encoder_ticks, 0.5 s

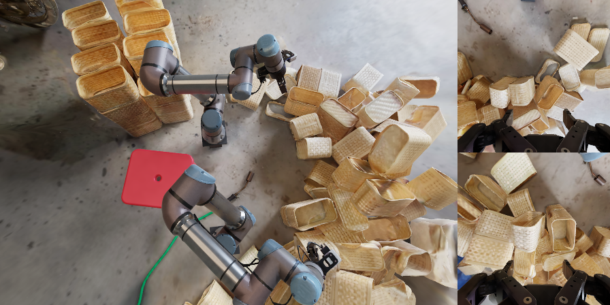R joints 44 -127 111 -94 -71 -42, 369 -394 605, 48 -2 -88, 0 100 -2, 87. L joints 78 -123 112 -103 -85 -13, 378 405 581, 42 -1 -91, -4 100 -3, 88. Camera 44 -158 1531, 3 25 -97, 99 -11 0
2552,602,3307,974,1240,1569,87,2930,647,3328,871,1077,1896,88

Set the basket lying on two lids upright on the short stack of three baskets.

2552,602,3307,974,1240,1569,87,3241,856,3401,763,855,2046,88
